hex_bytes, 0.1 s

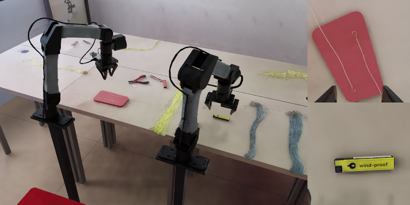R 321 779 1054, 10 96 24, 92 1 -40, 98. L -242 709 1258, -7 99 9, 67 -2 74, 43. Camera 845, 0 57 82, 100 0 0

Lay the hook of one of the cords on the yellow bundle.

7FC80281C8008008000007E880280F8097FB7D9928
